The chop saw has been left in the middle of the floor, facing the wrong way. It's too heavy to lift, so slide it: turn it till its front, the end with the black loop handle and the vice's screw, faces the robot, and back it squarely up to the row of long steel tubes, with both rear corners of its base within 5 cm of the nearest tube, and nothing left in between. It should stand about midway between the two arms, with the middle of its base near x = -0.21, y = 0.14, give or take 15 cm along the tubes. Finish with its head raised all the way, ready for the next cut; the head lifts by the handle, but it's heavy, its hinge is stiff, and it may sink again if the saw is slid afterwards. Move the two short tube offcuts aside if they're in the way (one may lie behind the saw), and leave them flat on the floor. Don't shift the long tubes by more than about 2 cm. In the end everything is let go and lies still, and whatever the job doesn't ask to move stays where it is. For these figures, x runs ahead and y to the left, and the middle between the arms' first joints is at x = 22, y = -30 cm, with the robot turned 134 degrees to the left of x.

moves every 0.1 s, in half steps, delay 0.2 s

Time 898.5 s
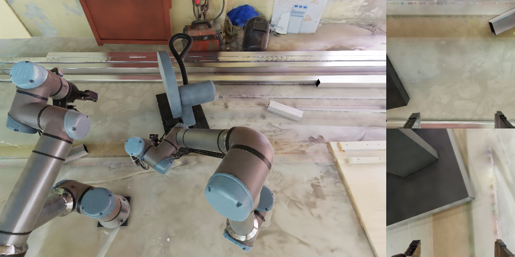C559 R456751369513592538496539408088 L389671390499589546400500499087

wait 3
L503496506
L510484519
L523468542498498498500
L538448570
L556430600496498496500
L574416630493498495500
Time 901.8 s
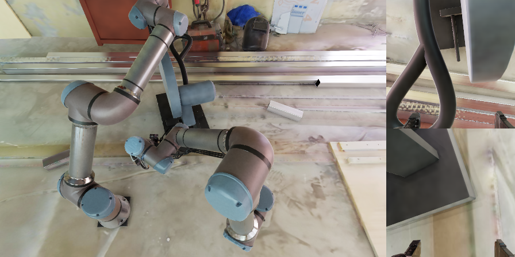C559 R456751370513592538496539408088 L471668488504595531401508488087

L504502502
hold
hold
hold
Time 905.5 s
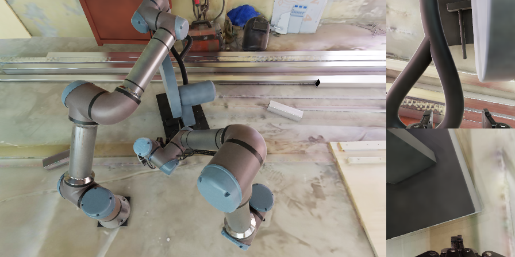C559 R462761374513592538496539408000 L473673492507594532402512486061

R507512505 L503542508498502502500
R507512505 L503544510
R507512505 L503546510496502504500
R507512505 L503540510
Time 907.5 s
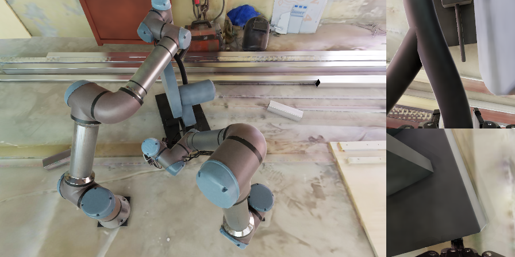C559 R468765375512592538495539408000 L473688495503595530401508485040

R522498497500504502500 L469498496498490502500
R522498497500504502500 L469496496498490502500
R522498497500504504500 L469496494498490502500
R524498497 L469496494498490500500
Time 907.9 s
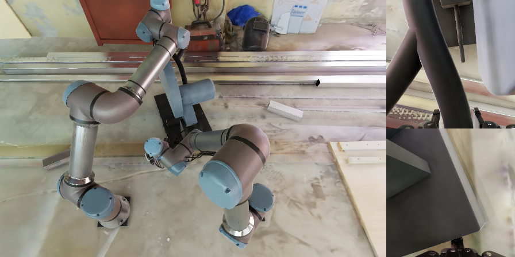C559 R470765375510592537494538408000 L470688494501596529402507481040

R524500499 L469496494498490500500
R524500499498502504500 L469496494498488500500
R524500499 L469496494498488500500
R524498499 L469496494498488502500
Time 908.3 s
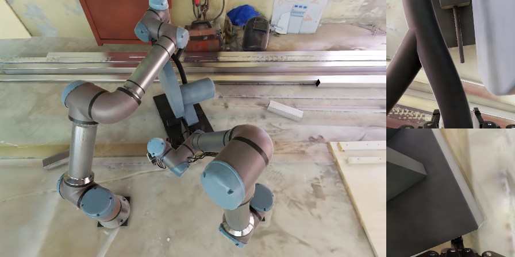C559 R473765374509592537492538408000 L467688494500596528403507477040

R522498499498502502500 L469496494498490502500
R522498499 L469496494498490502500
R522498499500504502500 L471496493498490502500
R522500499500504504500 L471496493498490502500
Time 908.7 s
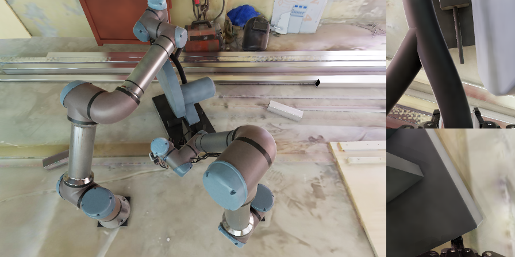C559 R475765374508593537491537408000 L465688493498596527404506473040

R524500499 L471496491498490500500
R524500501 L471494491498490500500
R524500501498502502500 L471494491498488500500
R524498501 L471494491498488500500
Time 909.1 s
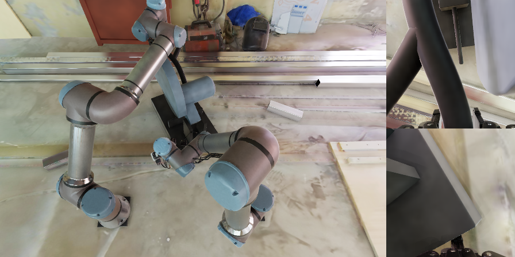C559 R478765374507593536490537408000 L462689492497596527405505469040

R522498501498502502500 L471494491498488502500
R522498501 L471494491498490502500
R522498501498504504500 L471494491498490502500
R522498501 L473496489498490502500
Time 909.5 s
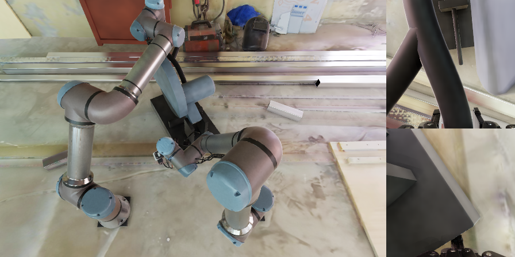C559 R480765374507593536489536407000 L460688491495597525407505465040

R522498501 L473496489498490500500
R522498501 L473496489498490500500
R523498503500502502500 L473496489498490500500
R523498503500502502500 L473496489498490500500
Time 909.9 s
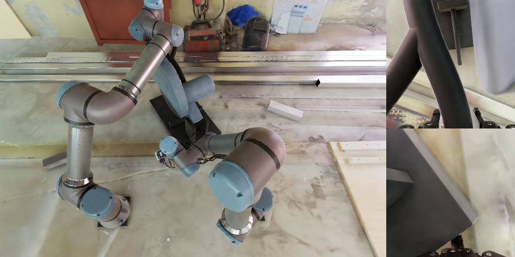C559 R482765374506594535487535407000 L458688490494597524408504461040

R525498503500504502500 L473496489498490500500
R525498503498504504500 L473494489498490502500
R525498503 L473494489498490502500
R523498503 L473494489500490502500
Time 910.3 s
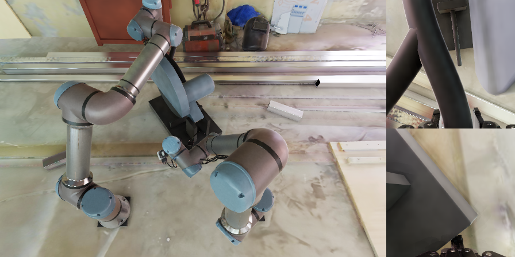C559 R485765374505594535486535407000 L455688489493597523409504458040

R523500503 L473494489500490500500
R523500503500502502500 L474494487500488500500
R523498505 L474494487498488500500
R523498505500504502500 L474494487498488500500
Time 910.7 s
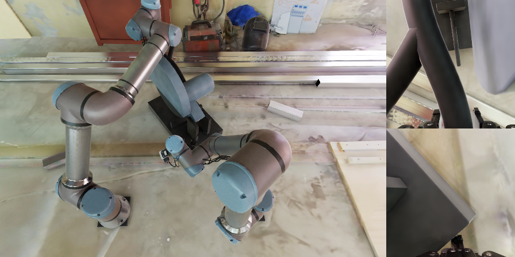C559 R487765374504594534485534407000 L453688488492597523411503455040

R523498505 L474494487498490500500
R523498505498504502500 L474494487498490500500
R523498505 L474494487498490500500
R523498505 L474494487498490500500
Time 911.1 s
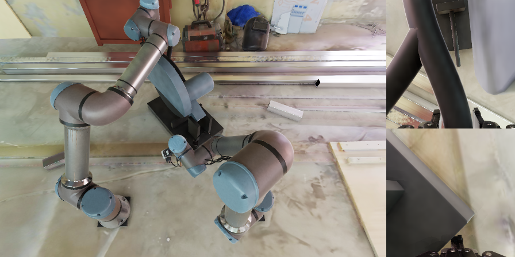C559 R490765374503594534483534407000 L451688487491597521413503450040

R523498505498502502500 L476494487498490500500
R521498506 L476496487498490502500
R521498506 L476496487498490502500
R521498506500502502500 L476496487498490502500
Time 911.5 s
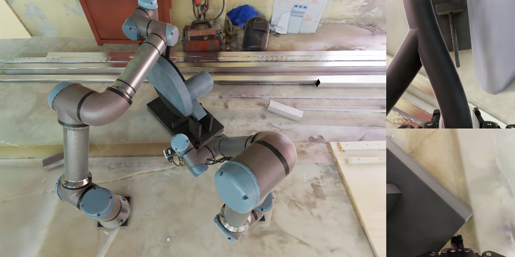C559 R492765375503594533482533407000 L449688485490597520415502447040

R517498506 L478496488498492500500
R517498506 L481496490498492500500
R515498506500502502500 L481496490500494500500
R515498506 L483496490500494500500
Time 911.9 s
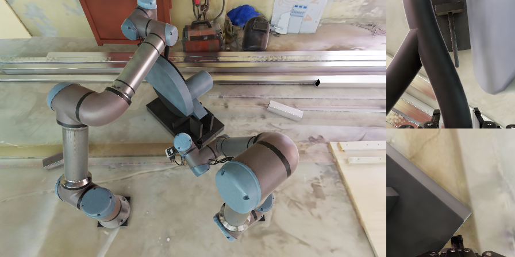C559 R494765375502595532481532407000 L447688484488597519417501444040

R515498506 L483494490500494500500
R515498506 L483494490500494500500
R513498505500502502500 L483494492498494500500
R513498505 L485494492
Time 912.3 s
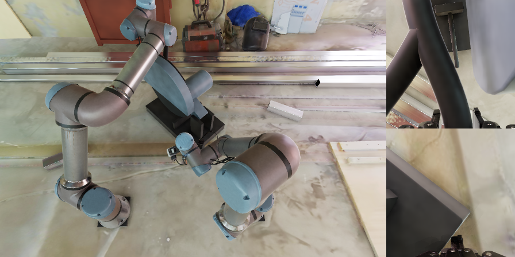C559 R496765375502595532481532407000 L446688483488598519419501442040

R511498505 L485494492
R511498505 L485494492500494500500
R511498505 L487494493
R511498505500502500500 L487494493
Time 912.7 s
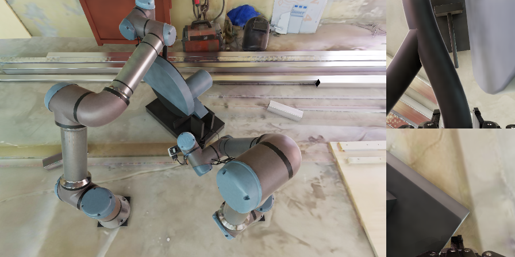C559 R497765376501595532480532407000 L445688482487598518420500441040

R511498505 L487494493500496500500
R511498505 L487496493
R511498505 L487496493500496500500
R511498505 L487496491498494500500
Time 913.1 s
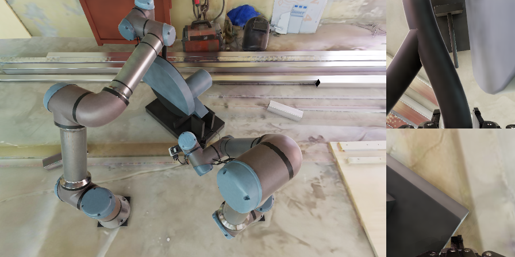C559 R498765376501595532480531407000 L444688482487598517421500439040

R511498505500502500500 L487496491
R511498505 L487496491
R508498503 L487494493
R506498503 L489494495
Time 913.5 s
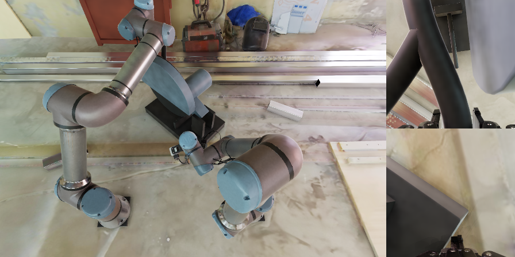C559 R499765376501595532479531407000 L443688481487598517422500438040

R504498504 L492494497
L492494497
L492494499
L494494499
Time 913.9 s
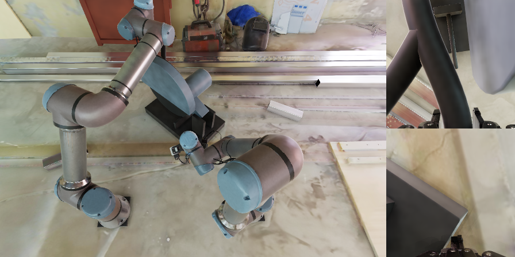C559 R499765377501595532479531407000 L442688481487598516422500437040

L494494499
L494494499
L494494499
L494494499
L494494499
L494494499
L494494499
R504498504 L492494497500498500500
R506498503500502502500 L489494495500496500500
R511498505 L487494493
R513498507 L485494492500494500500
R517498508 L483494490500492500500
R517498508500502500500 L480494488500490500500
R519498510 L480494486500490500500
R519498510498502502500 L478494484498490500500
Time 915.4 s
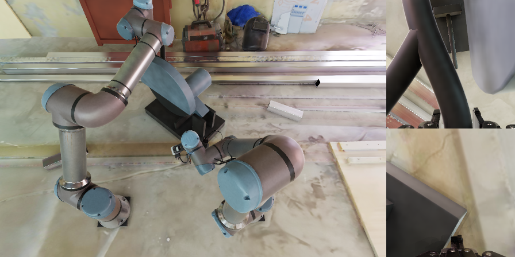C559 R501765377500595531478531407000 L442688480486598515424499436040

R521498510 L480494484498490500500
R521498510 L480496482498490500500
R521498510 L480496482498490500500
R521498510500502502500 L480496482498490500500
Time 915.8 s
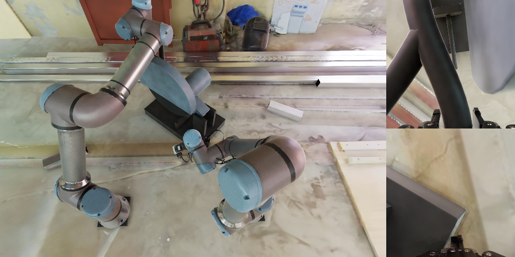C559 R503765378500595531477530407000 L440688479486598514426499433040

R522498512 L480496482498490500500
R522498512 L480496482498488500500
R522498512500502500500 L480496482498488500500
R520498512 L480496482498488500500
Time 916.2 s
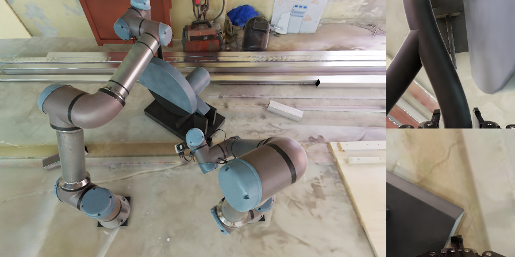C559 R505765379499595530477529407000 L438688477485598513429499430040

R520498512500502500500 L480496482498490500500
R520498512498502502500 L480496482498490500500
R520498512 L482496482498490500500
R520498514 L482496482498490500500
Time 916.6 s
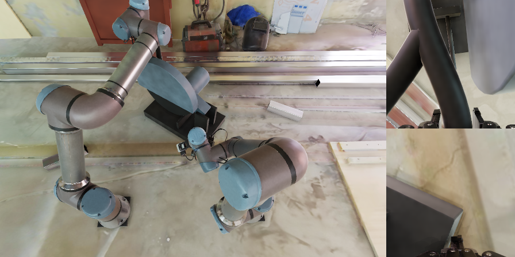C559 R507765380499595530476529407000 L437688475484598512432498426040

R520498514 L482496482498490500500
R520498514500502500500 L482496482498490500500
R520496514 L482496482498490500500
R520496514500504500500 L482496482498490500500
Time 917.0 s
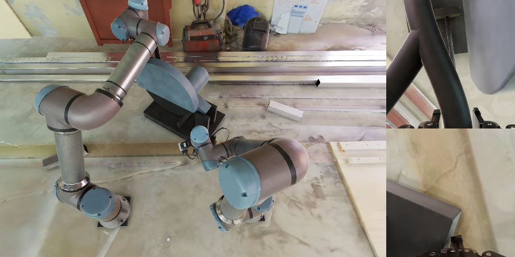C559 R509765381499596529475528407000 L435688474484598510435497424040

R520496512 L482494482498490500500
R520496512 L484494482498490500500
R520498512 L484494482498490500500
R520498514500502502500 L484496480498490500500
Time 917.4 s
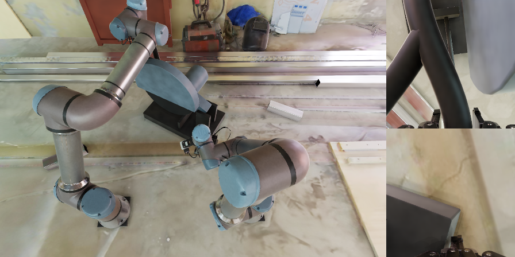C559 R511764382499596529474528407000 L434688472483598509438497421040

R520498514 L484496480498490500500
R518498514 L484496480498490500500
R518496516500504502500 L484496480498490500500
R518496516 L484496480498490500500
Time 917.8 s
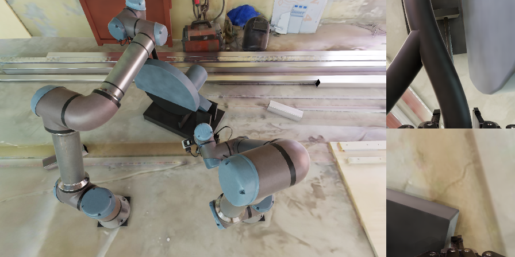C559 R513765383499596528474527407000 L432688470483598507441496419040

R518496516 L484496480498490500500
R518496516 L484496482498490498500
R518496516 L486496482498490498500
R516498516500502502500 L486496482498490498500
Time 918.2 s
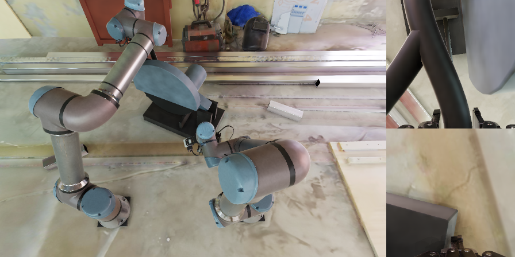C559 R515765385498596528472527408000 L431688468482598506445495417040

R516498516 L485496480498490500500
R516496516500504502500 L485496480498492500500
R516496516 L485496480498492500500
R516496516 L485496480498492500500
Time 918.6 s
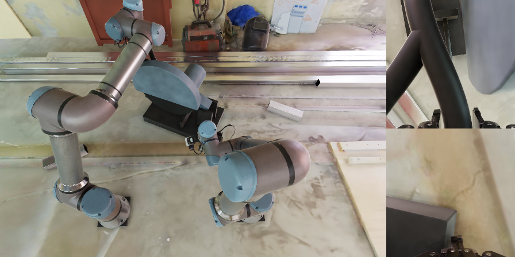C559 R517765386498596528472526408000 L430688466483598505448495415040

R516496516 L485496480498490500500
R516496516500502500500 L485496480498490500500
R516496518 L487496479498490498500
R516496518 L487496479498490498500
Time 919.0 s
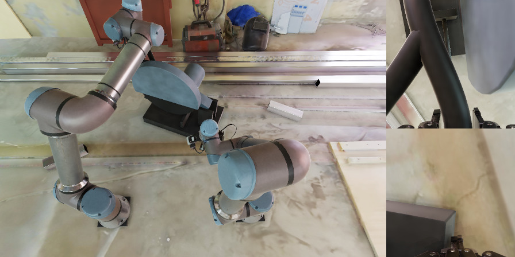C559 R519765388498596528470526408000 L429687464482598503451494413040

R516496518500504500500 L487496479498490498500
R514496518 L487496479498492500500
R514496518 L487496479498492500500
R514496518 L487496479498492500500
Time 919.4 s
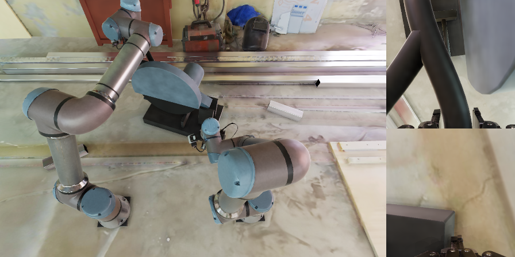C559 R521764389498596527470525408000 L428687462483598502454494411040

R514496518500502502500 L487496479498490500500
R514496518 L487496479498490498500
R514496516 L489496479498490498500
R514496516500502502500 L489496479498490498500
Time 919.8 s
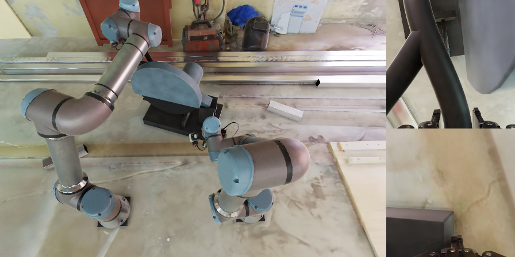C559 R522764391498596527469525408000 L427687460482598501457493410040

R514496516 L489496479498492500500
R514496516 L489496479498492500500
R514496518500504500500 L489496477498492500500
R512496519 L489496477498490500500
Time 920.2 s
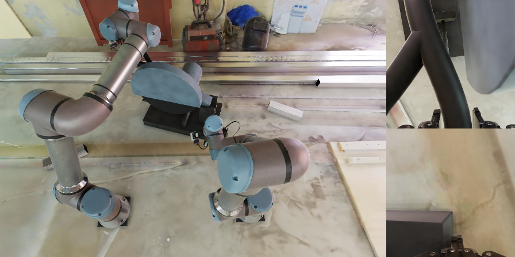C559 R524764392497596527468524408000 L426687458483599499461492408040

R512496519 L489496477498490498500
R512496519 L489496479498490498500
R512496519 L489496479498490498500
R512498519502502502500 L489496479498492498500
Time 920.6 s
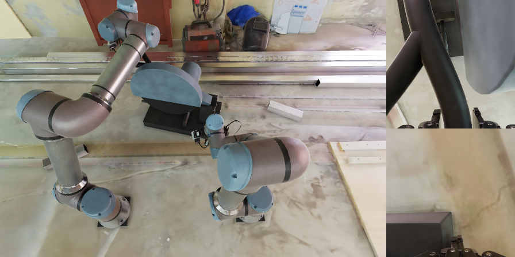C559 R525764394498596526467524409000 L425687456483598498464492407040

R512498517 L489496479498492500500
R512496517502504502500 L491496477498492500500
R512496519 L491496477498492500500
R512496519 L491496477498490500500
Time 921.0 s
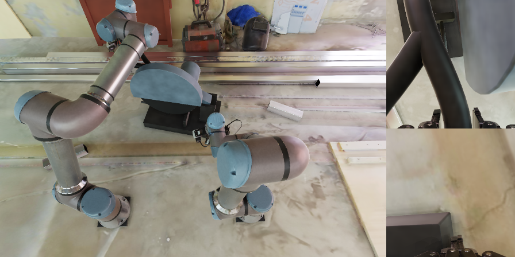C559 R527764395497596526466524409000 L424687454483599497467491406040

R512496519 L491496477498490498500
R512496519 L491498479498490498500
R512496519500502500500 L491498479498492498500
R512496519 L491498479498492498500
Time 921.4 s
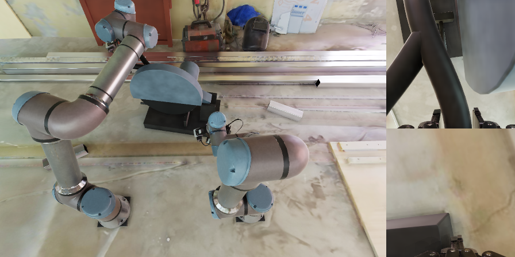C559 R528764396497596526465524409000 L423687452483598495470491405040

R512496519 L491496479498492500500
R512496519500504500500 L493496477498492500500
R512496519 L493496477498490500500
R512496519 L493496477498490498500
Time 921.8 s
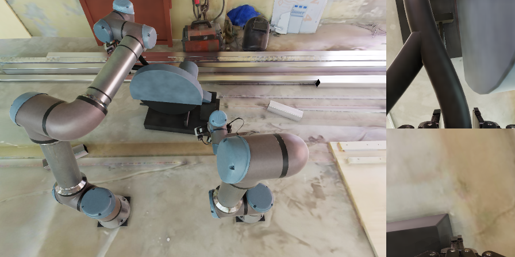C559 R529764398497597526464523410000 L423687450484599494474490404040

R510496515 L494496481500492498500
R508496515 L496498482500494498500
R508496513 L494496485500494498500
R508496513 L494498487
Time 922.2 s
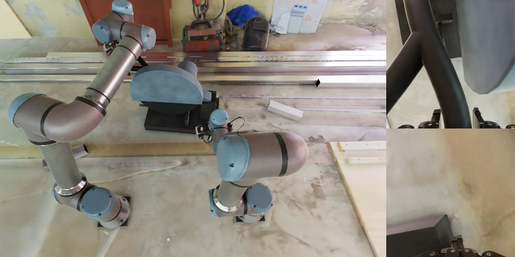C559 R531764400498597526463523410000 L422687448484598493477489403040

R508496513502502502500 L494496487498494500500
R506496513 L494498487
R506496513 L494496487
R506496513 L494496487498496500500
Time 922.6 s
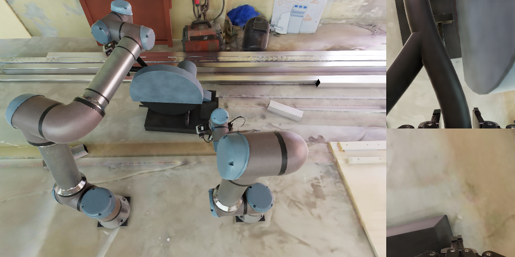C559 R531764401498597526463523410000 L422687447485599492479489403040

R506496513 L496498486
R506496513 L496498486500496498500
R506496513 L496498486500496498500
R505496511 L496498486500494498500
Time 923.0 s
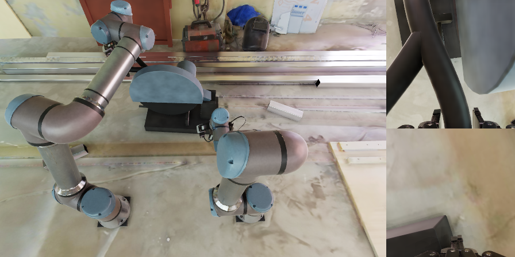C559 R532764401497597526462523410000 L422687446485598492481489402040

R505496511 L497498488
R505496511500502500500 L497496488
R505496511 L497496488
R505496511 L497496488498496500500
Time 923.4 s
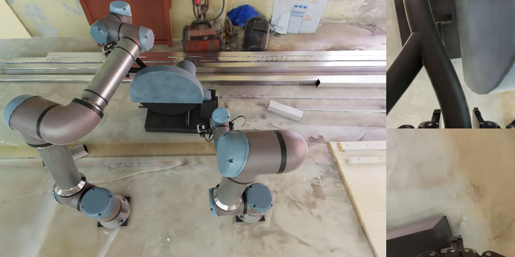C559 R532764402497596526462523410000 L422687445485599491483489402040

R505496511 L497496488
R503496510 L497496488
R503496508 L497496490
R503498508 L497498492
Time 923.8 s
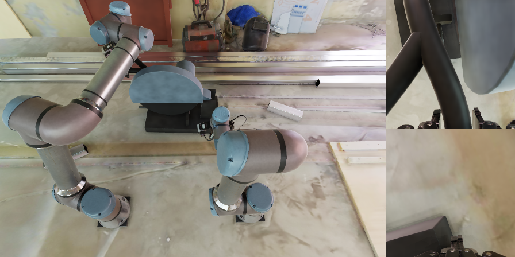C559 R533764403497597526462523410000 L421687444485598491484488402040

R501498506 L497498494
R501498506 L497498494
R501496506 L498498496
R501496506 L500498496
R501496506 L500498496
R501496506 L500498496
R501496506 L500498496
R501496506 L500498496
R501496506 L498498496
R501496506 L498498496
R501496506 L498498496
R503496508 L499496494500498498500
R503496510 L499496490
R506496513502502502500 L498496486500494498500
R508496515 L498496484500492498500
R508496517 L496496482498492498500
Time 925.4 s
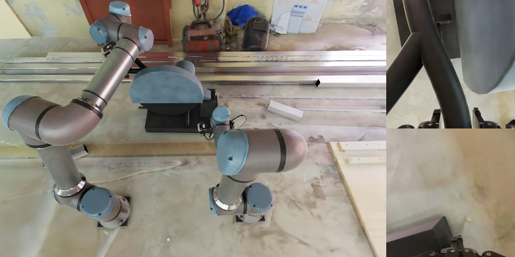C559 R533764404497597526462523410000 L421687443485598490485488402040

R508496519 L496496480498490498500
R509496521502502500500 L496496480498490500500
R509496523 L495496478498490500500
R509496523 L495498478498490500500
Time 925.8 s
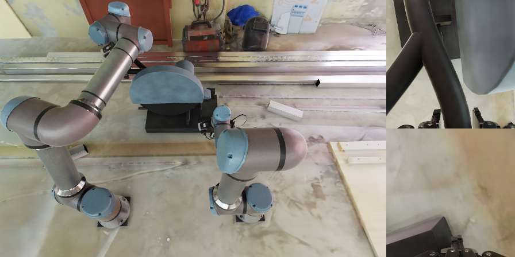C559 R534764405497597526461523411000 L421687442486598489488487402040

R511496523502504500500 L497498478498490498500
R511496523 L497498476498490498500
R511496521 L497498476498490498500
R509496521 L497498476498490498500
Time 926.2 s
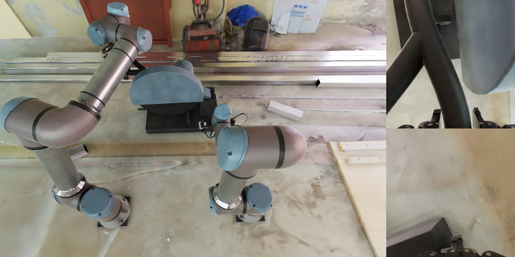C559 R535764407497597526460523411000 L421687440487598488492487401040

R509496521 L497498478498490498500
R509496523502502502500 L497496478498490498500
R509496523 L497496478498490498500
R509496523 L497496476498490498500
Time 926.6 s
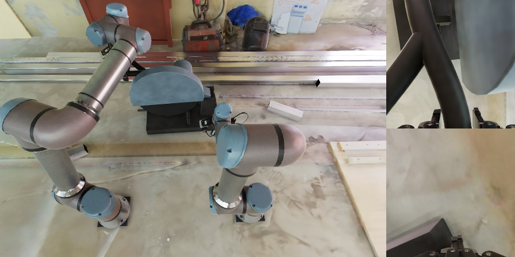C559 R536764409498597526459523412000 L421687437488598487496486401040

R509496523 L497496476500490498500
R509496523502502502500 L497496476500490498500
R507496523 L499496478500490500500
R507496523 L499498478500490500500
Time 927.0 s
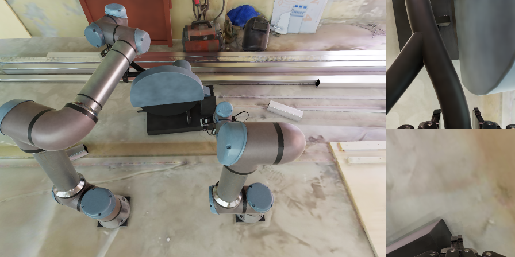C559 R537764411497596526459523412000 L421687435489598486500485401040

R507496523502504502500 L499498478498490500500
R507496523 L499498478498490498500
R507496523 L501498478498490498500
R507496523 L501496476498490498500
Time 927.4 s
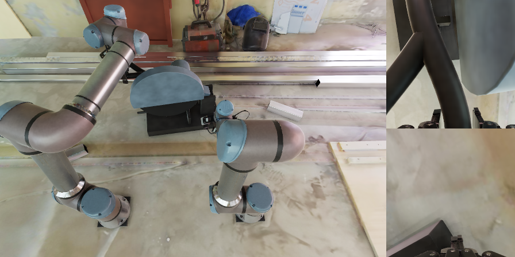C559 R538764413497596527458523412000 L421687433489598485504485401040

R507496523 L501496476498490498500
R507496523 L501496476498490498500
R507496523502502500500 L501496478498490498500
R507496521 L501498478498490498500
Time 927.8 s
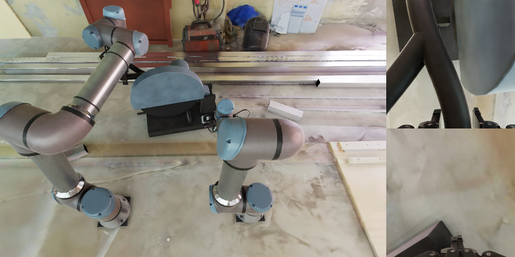C559 R539764415497596527457523413000 L421686431490598484508485402040

R505496522502502502500 L501498478498490498500
R505496524 L501498478498490498500
R505496524502504502500 L501498476498490498500
R505496524 L501498476498490498500
